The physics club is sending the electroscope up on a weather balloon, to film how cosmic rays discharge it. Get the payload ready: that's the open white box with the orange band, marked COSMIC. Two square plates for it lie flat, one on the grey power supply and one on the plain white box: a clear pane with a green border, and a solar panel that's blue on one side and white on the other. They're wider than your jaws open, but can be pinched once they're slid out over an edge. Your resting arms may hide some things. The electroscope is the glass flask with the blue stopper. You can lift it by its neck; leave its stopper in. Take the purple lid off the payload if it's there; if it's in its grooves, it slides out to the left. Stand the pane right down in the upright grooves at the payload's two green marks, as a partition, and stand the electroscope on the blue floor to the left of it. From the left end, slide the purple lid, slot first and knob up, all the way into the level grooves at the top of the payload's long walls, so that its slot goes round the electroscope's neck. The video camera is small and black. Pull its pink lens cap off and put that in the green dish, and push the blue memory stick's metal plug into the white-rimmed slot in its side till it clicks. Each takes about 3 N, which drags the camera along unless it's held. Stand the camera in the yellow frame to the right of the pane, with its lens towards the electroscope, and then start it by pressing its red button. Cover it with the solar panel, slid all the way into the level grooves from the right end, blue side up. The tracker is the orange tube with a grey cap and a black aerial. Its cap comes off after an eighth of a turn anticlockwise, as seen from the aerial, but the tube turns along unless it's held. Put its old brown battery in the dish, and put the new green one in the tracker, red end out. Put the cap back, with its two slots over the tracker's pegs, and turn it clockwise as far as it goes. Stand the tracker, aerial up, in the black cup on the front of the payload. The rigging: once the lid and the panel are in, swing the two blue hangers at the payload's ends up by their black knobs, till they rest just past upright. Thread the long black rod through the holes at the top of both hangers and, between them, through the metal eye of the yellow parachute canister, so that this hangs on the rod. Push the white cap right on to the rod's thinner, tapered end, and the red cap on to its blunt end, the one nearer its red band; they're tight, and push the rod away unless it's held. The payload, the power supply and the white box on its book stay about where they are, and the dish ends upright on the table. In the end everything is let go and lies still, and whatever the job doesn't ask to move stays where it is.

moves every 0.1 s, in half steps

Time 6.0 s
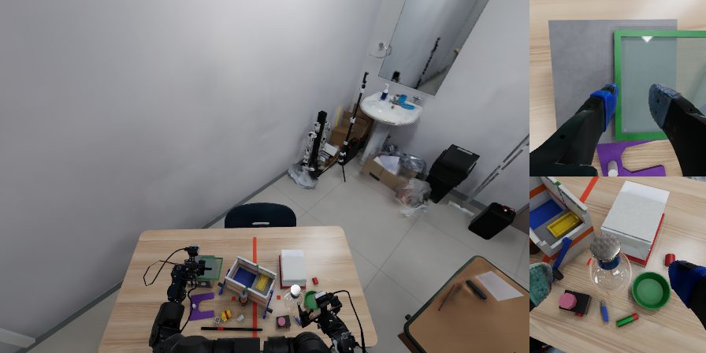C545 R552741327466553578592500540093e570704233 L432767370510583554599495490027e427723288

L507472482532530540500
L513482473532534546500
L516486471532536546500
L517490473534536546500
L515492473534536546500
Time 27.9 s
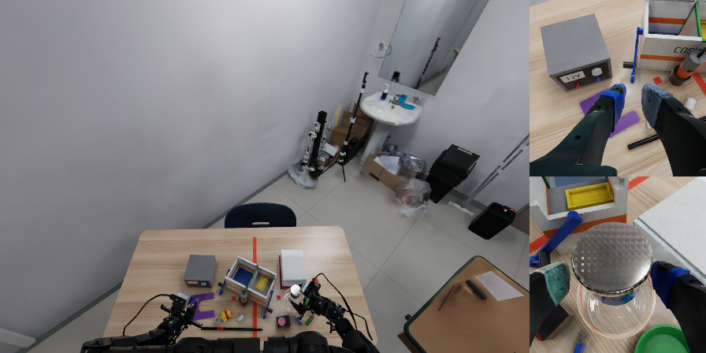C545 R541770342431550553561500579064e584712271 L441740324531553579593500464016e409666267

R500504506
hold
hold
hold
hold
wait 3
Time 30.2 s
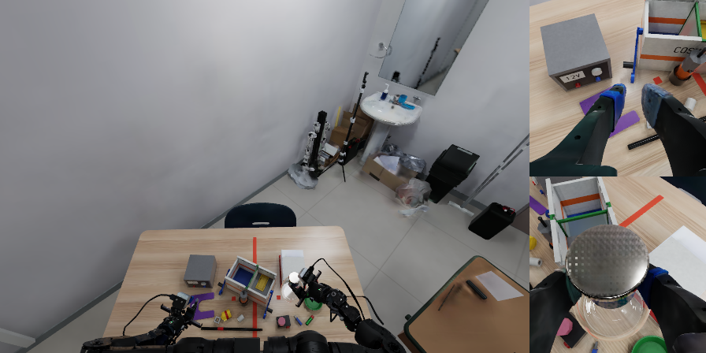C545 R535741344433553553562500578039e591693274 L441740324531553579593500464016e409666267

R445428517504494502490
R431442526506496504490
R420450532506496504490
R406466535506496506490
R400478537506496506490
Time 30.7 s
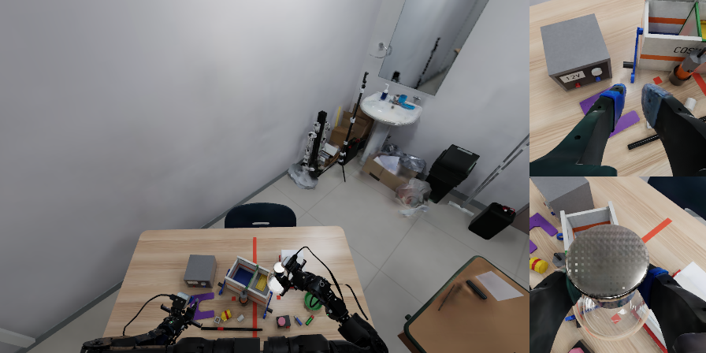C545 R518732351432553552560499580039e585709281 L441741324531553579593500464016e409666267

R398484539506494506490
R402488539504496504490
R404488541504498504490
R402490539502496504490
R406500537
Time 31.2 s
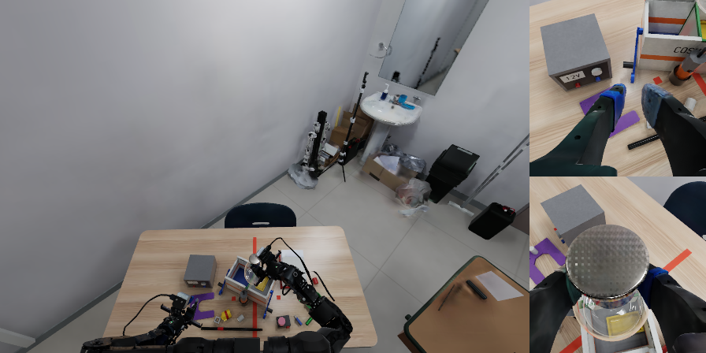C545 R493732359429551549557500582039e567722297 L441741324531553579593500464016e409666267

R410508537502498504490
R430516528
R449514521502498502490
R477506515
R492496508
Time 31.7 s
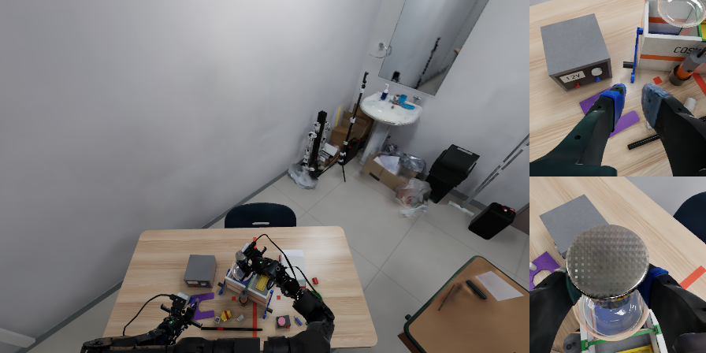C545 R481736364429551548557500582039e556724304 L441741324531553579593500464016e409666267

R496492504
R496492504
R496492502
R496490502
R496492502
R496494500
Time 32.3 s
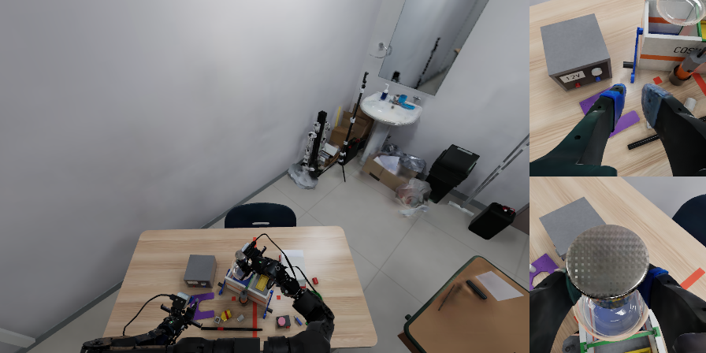C545 R481736365429550549557500583039e556724304 L441741324531553579593500464016e409666267

R498496500
hold
hold
R498504500
R498510498
R496514496500500502490
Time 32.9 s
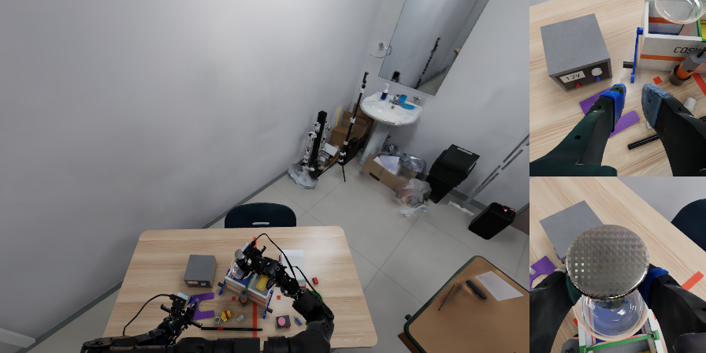C545 R480735365428548550556499583039e556724304 L441741324531553579593500464016e409666267

R498520496
R500524498
R500522498
R502520498
R500520498
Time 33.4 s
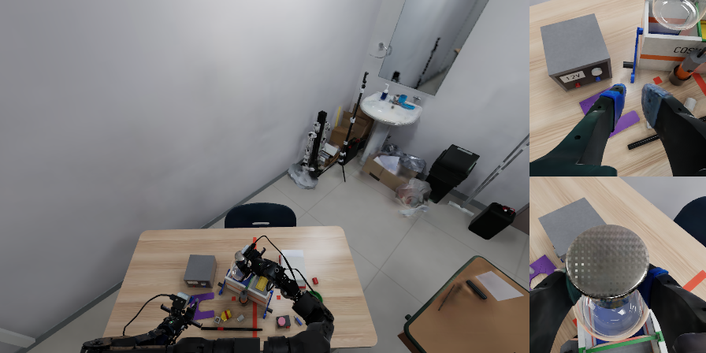C545 R480739365428548550556500583039e556725303 L441741324531553579593500464016e409666267

R500520498
R502522498
R500520498
R500522498
R500522498
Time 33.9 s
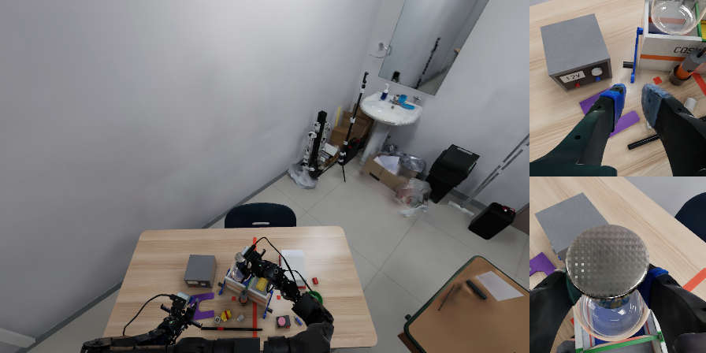C545 R480742365428548550556500583039e556726302 L441741324531553579593500464016e409666267

R500522498
R502520498
R500514496
R500510496
R500508498
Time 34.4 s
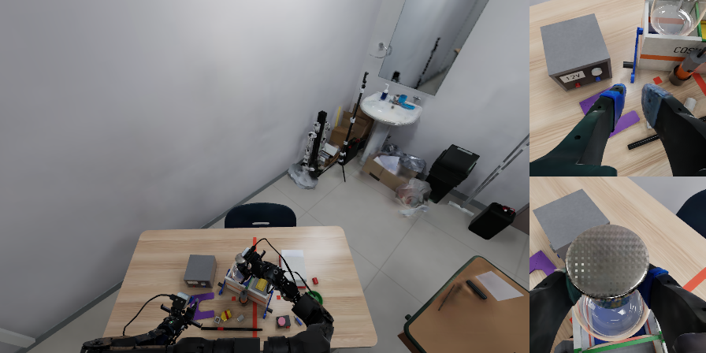C545 R480744365428549549556500583039e556726302 L441741324531553579593500464016e409666267

R500506498
R500506498
R500506498
R500506498
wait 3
R500518500
R500538500
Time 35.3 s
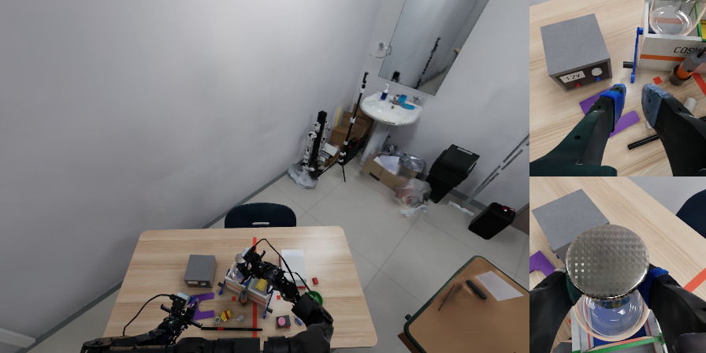C545 R480746365428548550557499582039e555727301 L441741324531553579593500464016e409666267

R502554500
R502564496
R500564498
R500564498
R502552500
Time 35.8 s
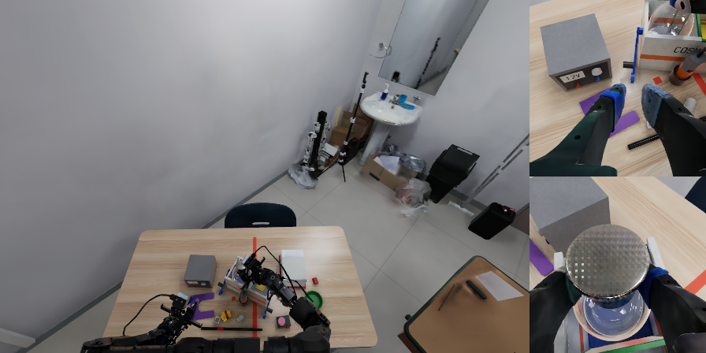C545 R480761364428549549556499583039e553729299 L441741324531553579593500464016e409666267

R502542500
R502528500
R500520498
R500510498
hold
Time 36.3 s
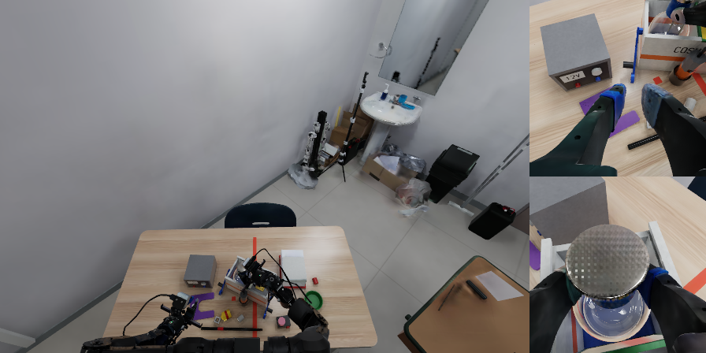C545 R480766365428549550557499582039e551729299 L441741324531553579593500464016e409666267

hold
hold
R500506500
R500508500
R500510500
R502512500
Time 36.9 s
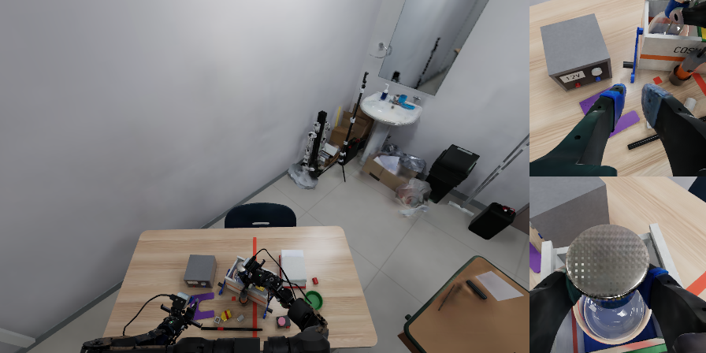C545 R480766365427547550557500582039e551729299 L441741324531553579593500464016e409666267

R504512498
R500500500500500500490
hold
hold
hold
R502504500500500498524 L500500500500500500523
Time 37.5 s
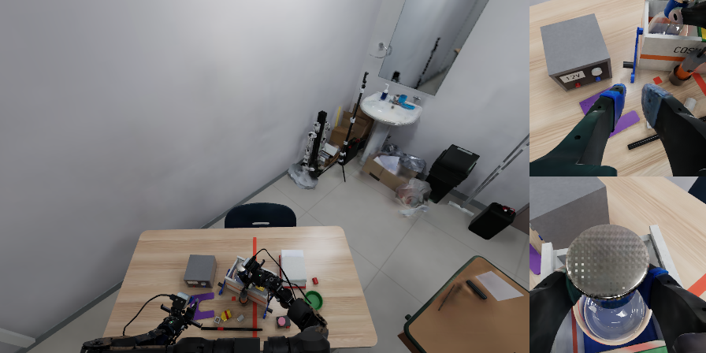C545 R479766365427546550557500582040e551730299 L441741324531553579593500464021e409666267

R502502500500500500524 L500500500500500500523
R502502500498500500520 L500500500500500500513
hold
hold
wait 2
R517492489 L496518502502496500500
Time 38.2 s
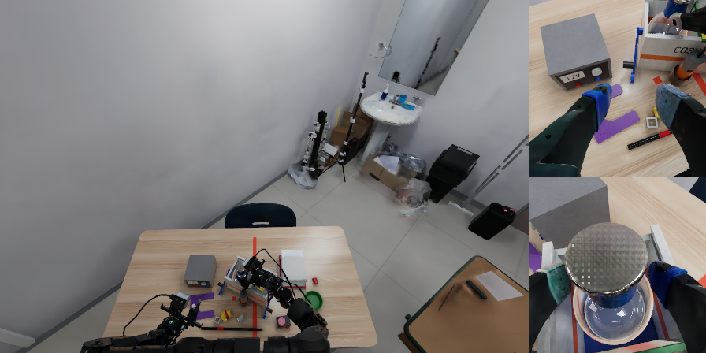C545 R479766365427547550556500583061e552729298 L441741325530553579593501464038e409668267

R531480478 L492536502502490500500
R554468463500502500500 L486570501500480496500
R570460456 L484590501500476496500
R589458447500514500500 L482612501500470494500
R603460443500524498500 L484620501502468494500
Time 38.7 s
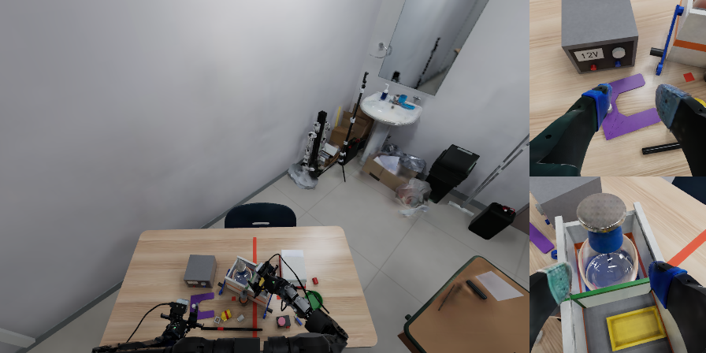C545 R497758355431547555562500578061e568725288 L434760326513551585599503483038e407687267

R607462435498526498500 L486626501502468494500
R609460438498528498500 L488626501500468494500
R609460438498528498500 L486618501500468494500e549620475
R609462436496526498500 L488608501502470496500e560610469
R609462436496526498500e564350465 L490586495500476496500
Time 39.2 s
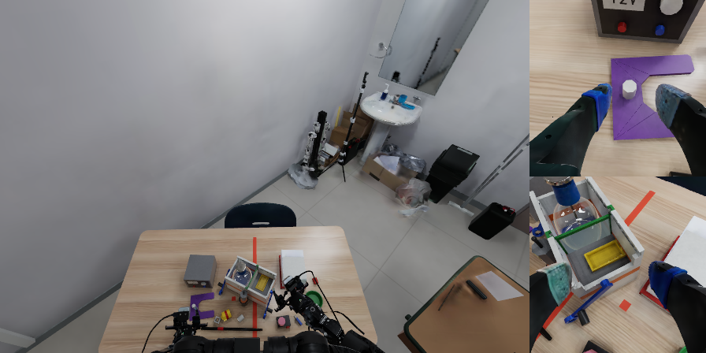C545 R526749341448549570581501559061e587703273 L427787327491549586600502509038e415713264

R607466435496526496500e535264592 L500568492498484496500
R603468435494524496500 L502530502502490498500
R606470431494522492500 L502506508
R601478439493522488500 L502496508e511508483
R584478462497518488500 L500496508e509506480
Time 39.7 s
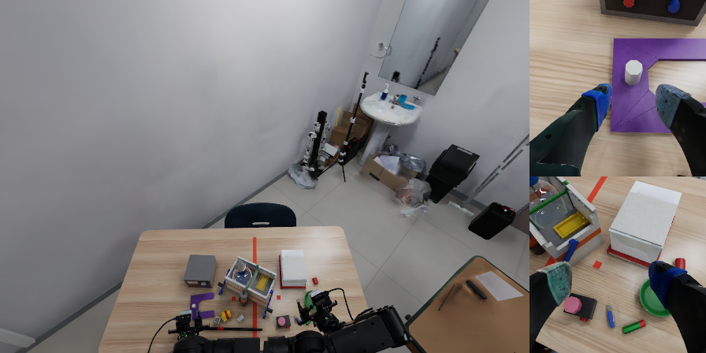C545 R550742328464553577591501542061e587665287 L427792327487549586599501515038e420720263

R533486484500508498500e492474492
R508496494e503496484 L504506494
hold
hold
hold
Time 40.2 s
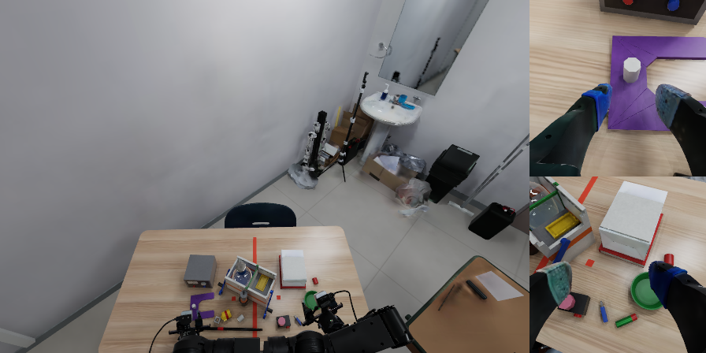C545 R553741327467553578592500539061e587662287 L428793327487549586599500515038e421720262

hold
hold
hold
hold
hold
L497508512
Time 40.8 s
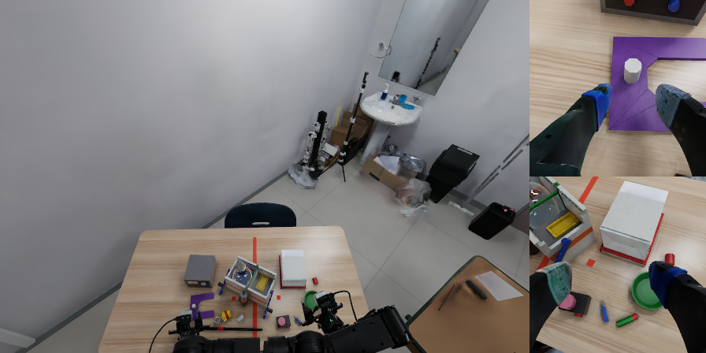C545 R552741327466553578592500539061e587662287 L427793326487550586599500515038e421721262

L497516524498500498500
L496514534
L498512538
L498512534
L500512532
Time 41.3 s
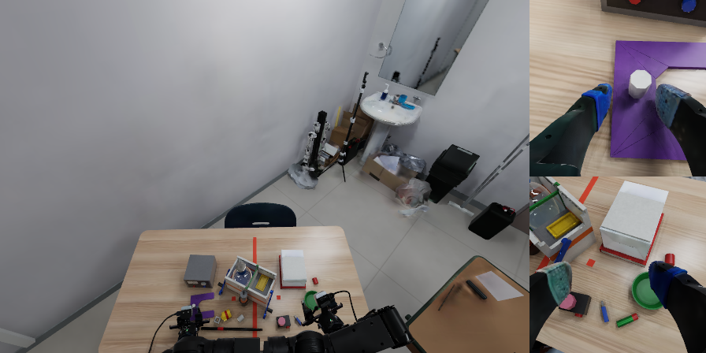C545 R552741327466553578592501539061e587662287 L426797332486551585599500516038e424724265

L503506522
L503500512
L504498506
hold
hold
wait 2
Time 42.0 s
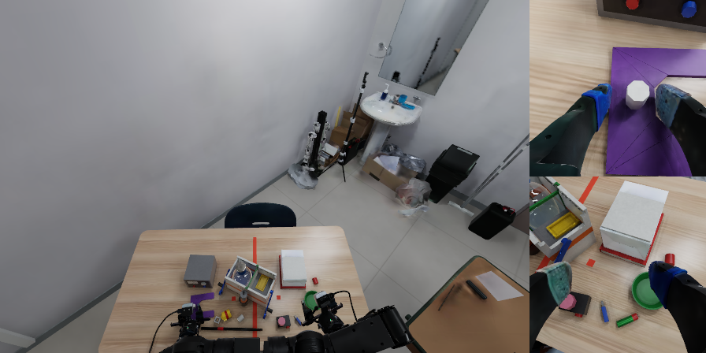C545 R552741327466553578592501539061e587662287 L426798334487550585599500516038e425725267

hold
hold
hold
L500500500500502500461
L500502498500502500461
L498500500500500502475
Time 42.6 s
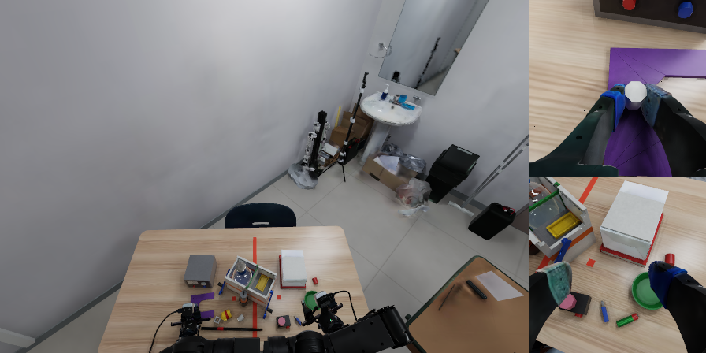C545 R552741327466553578592501539061e587662287 L427798335488550586599499515015e425725267

L498500500500500502485
L498500498500500500486
L500502498500500500485
L500478500
L500458498
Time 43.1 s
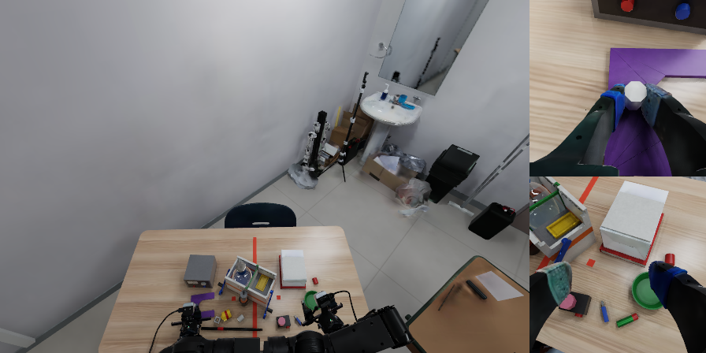C545 R552741327466553578592501539061e587662287 L427796335488551585599499515015e423723266

L498416500
L490390497
L492366500
L492362498e447396479
L501378514500508502490e462410490
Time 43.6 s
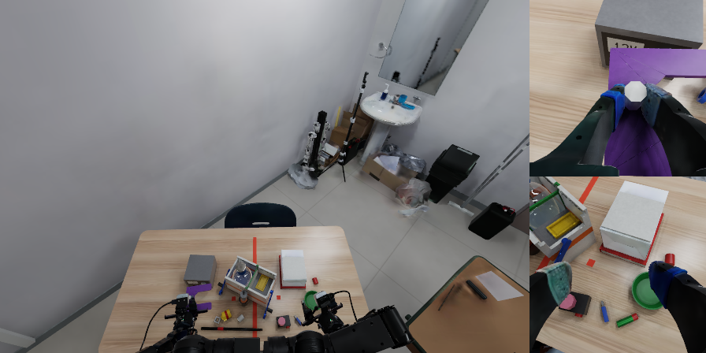C545 R552741327466553578592501539061e587662287 L427768336488550586599499515015e411706263

L511400529498514502490
L529444568498528502490
L541468606504540502490
L547476635510540501490
L553478641510540499490
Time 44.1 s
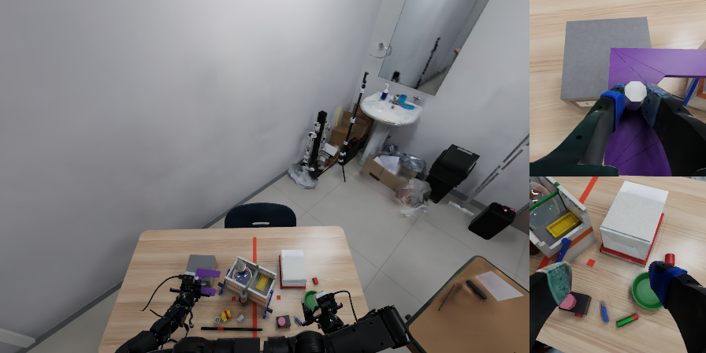C545 R552741327466553578592501539061e587662287 L436760354512554583599501485015e411705270

L557478643510540497490
L555478645510540497490
L546500619508530496490
L537522592508520496490
L527540549504512496490
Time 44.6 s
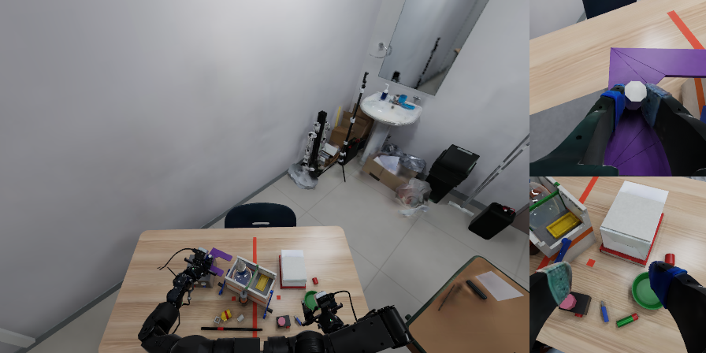C545 R552741327466553578592501539061e587662287 L445764379535552578591501459015e422717289

L519544525
L512524509
L508508504
L506494504
L506494502
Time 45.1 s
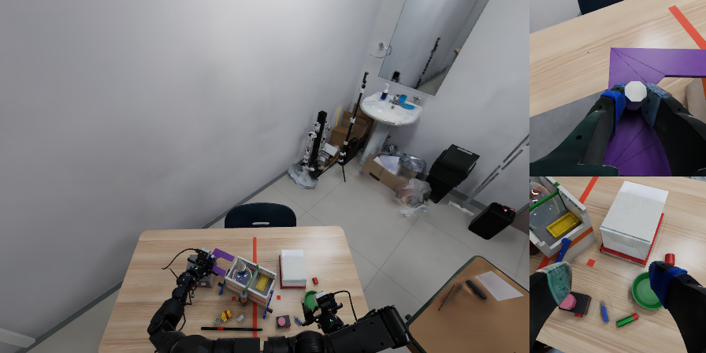C545 R552741327466553578592501539061e587662287 L446769381536552578591500458015e426719293

L504496502
L504496502
L504496502
L502498502
hold
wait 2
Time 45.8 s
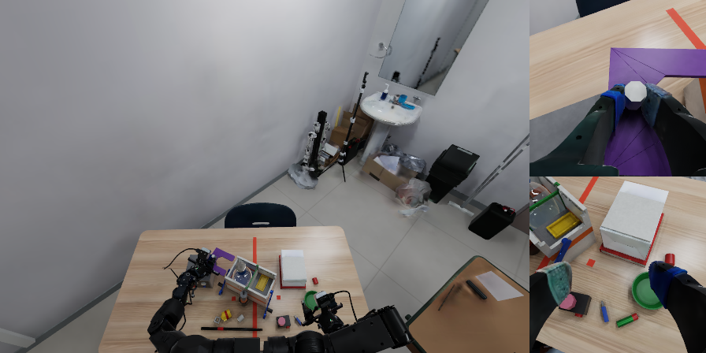C545 R552741327466553578592501539061e587662287 L446769381536551578591500458015e426720293

hold
L506500498
L510500495502500498490
L512502495
L511506491
L513506491
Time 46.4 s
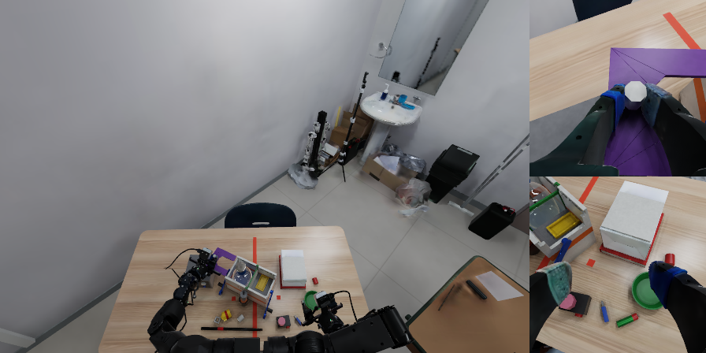C545 R552741327466553578592501539061e587662287 L449768381537549579591500458015e426720293

L513506489
L513506489
L515504489
L517502489
L521502489
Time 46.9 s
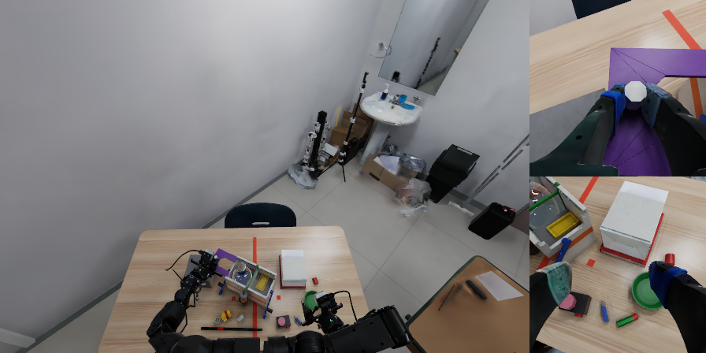C545 R552741327466553578592501539061e587662287 L451768379535550579591501459015e425720291

L525502489
L516504491
L510502493
L506502494
L504502496
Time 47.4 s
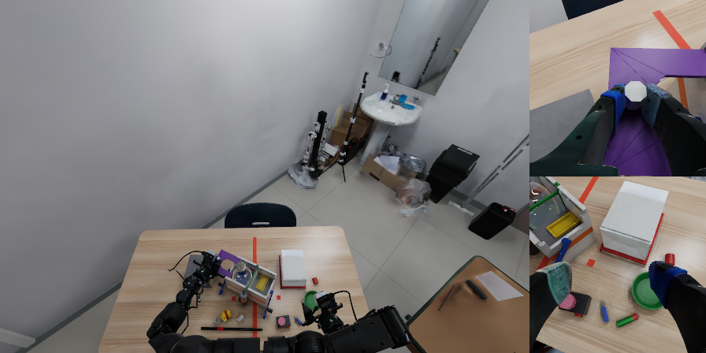C545 R552741327466553578592501539061e587662287 L453768378537550578590500457015e426721290

L502502498
hold
L516502491
L529502485
L543502478
L549502477
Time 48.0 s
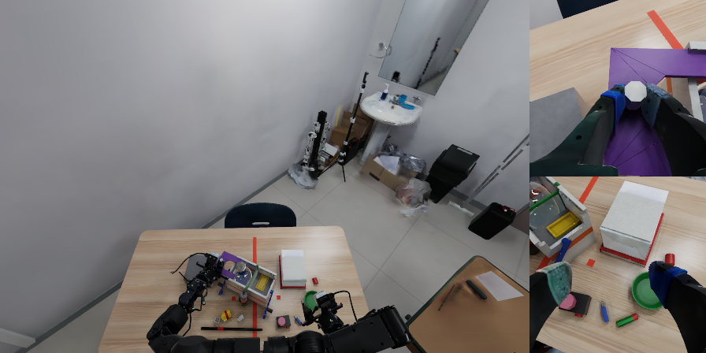C545 R552741327466553578592501539061e587662287 L458769376535550579591500459015e426722289

L555502475
L555502475
L549502477
L545502478
L527502487
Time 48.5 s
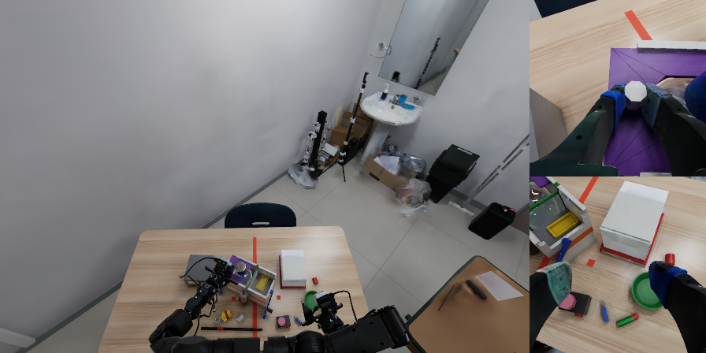C545 R552741327466553578592501539061e587662287 L469769371536550579591500458015e427724287

L512502493
hold
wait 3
L500502500498500500514
L500502500498500500510
L500500500498500500508
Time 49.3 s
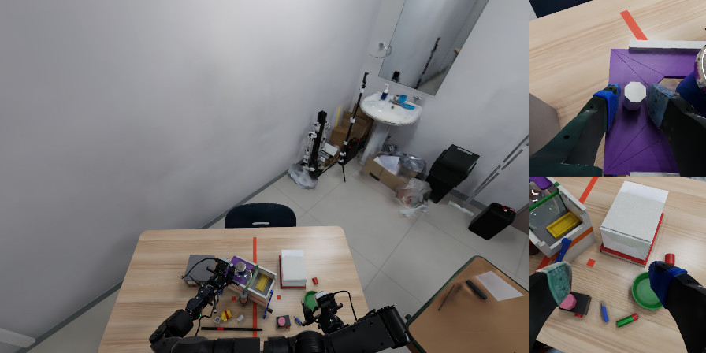C545 R552741327466553578592501539061e587662287 L470769371537550579591499458024e427724286

hold
hold
hold
L493492490
L487486477
L482484469
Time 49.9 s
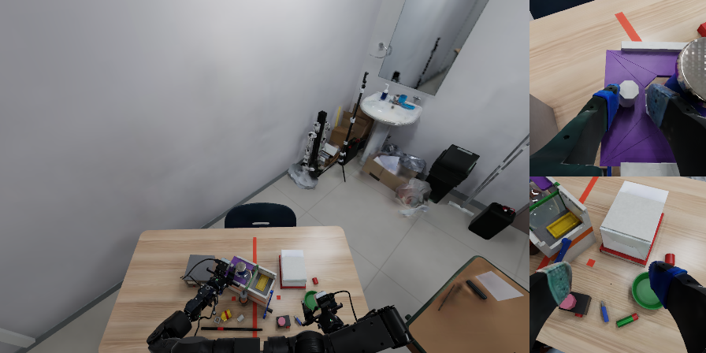C545 R552741327466553578592501539061e587662287 L470766368538549578590498457024e426723285

L478486467
L483492479
L488500491
L494500500
hold
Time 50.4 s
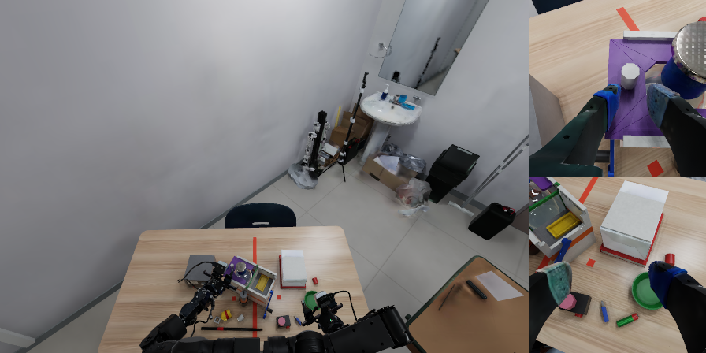C545 R552741327466553578592501539061e587662287 L468765365538550578590498457024e423722282

hold
hold
hold
L489504509500500500475
L481506521500500500475
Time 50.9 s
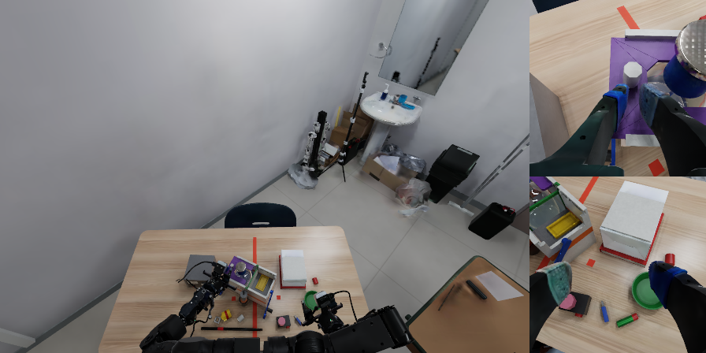C545 R552741327466553578592501539061e587662287 L468765365538550577590498457012e423721282

L476508533502498500488
L480504543
L496506538
L508506534
L515502521
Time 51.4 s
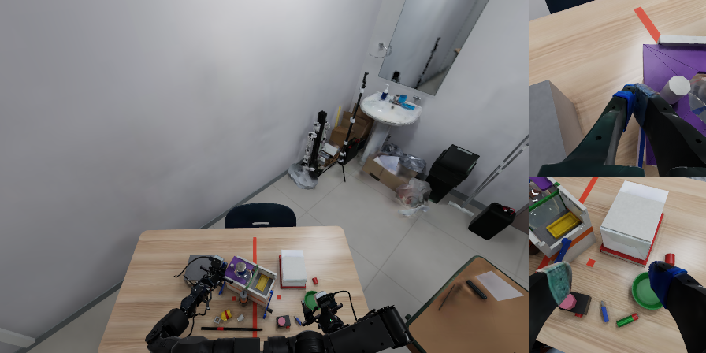C545 R552741327466553578592501539061e587662287 L463768372536550578591499459000e425722286

L512498509
L508498502
L506500502
L506500502
L506500500
L504498500
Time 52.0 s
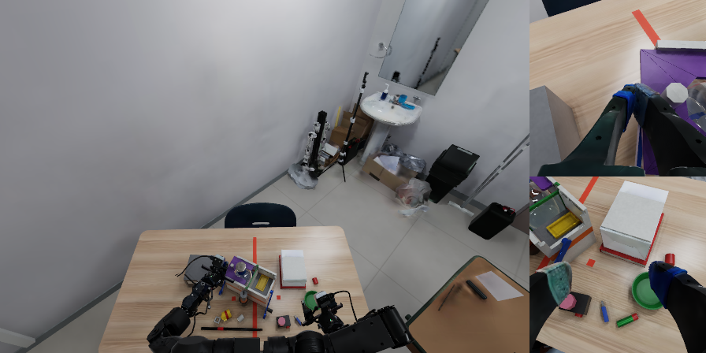C545 R552741327466553578592501539061e587662287 L464768373537550578591499458000e426723287

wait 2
L504500498
L510500495
L514502493
L516502491
L515504489498502500500
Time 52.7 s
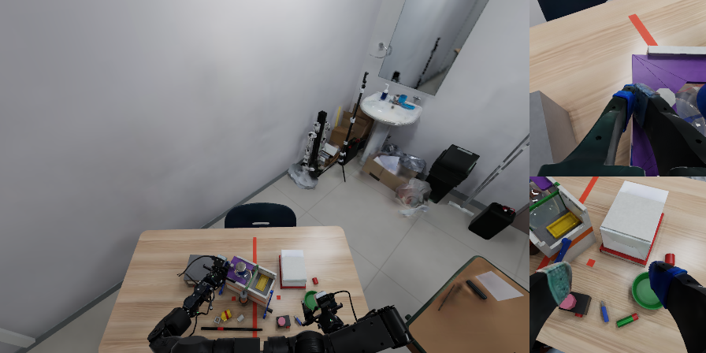C545 R552741327466553578592501539061e587662287 L466767373537549579591499458000e426723287

L515504489
L513506491
L515506489
L517506489
L517506487
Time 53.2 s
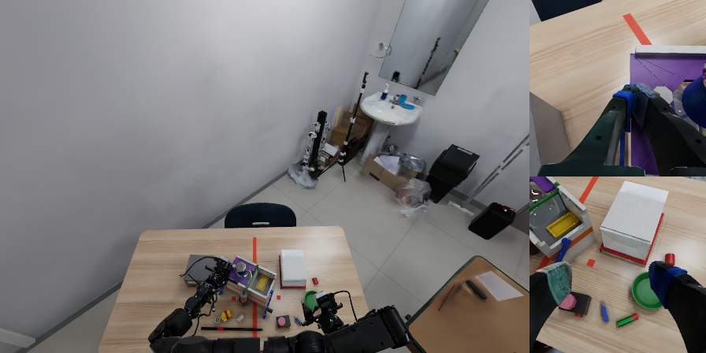C545 R552741327466553578592501539061e587662287 L468767372537549579591500458000e427724287

L513506491
L511506491
L510506493
L510504493
L510506493
L510504493
L500500500500500500500
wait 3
L488492491
L475484483
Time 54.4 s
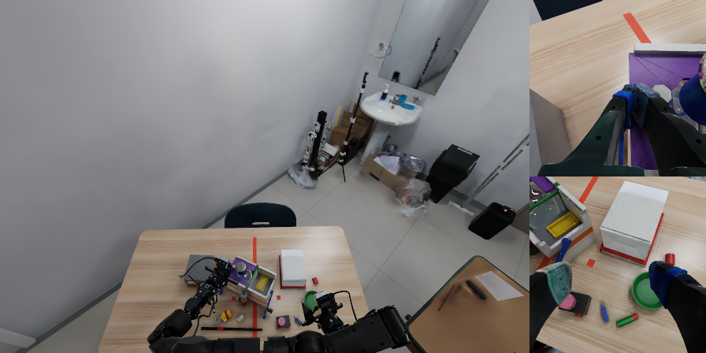C545 R552741327466553578592501539061e587662287 L469767370537549579591500457000e426723286

L466474468
L460470458
L465482474500494504500
L472496493500494504500
L480496505
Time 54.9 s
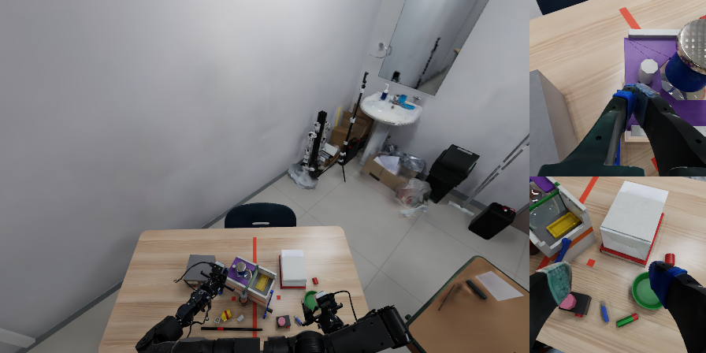C545 R552741327466553578592501539061e587662287 L466764363538550578590499456000e420720281

L484496507
L484494509
L486494507
L490496505
L492498504
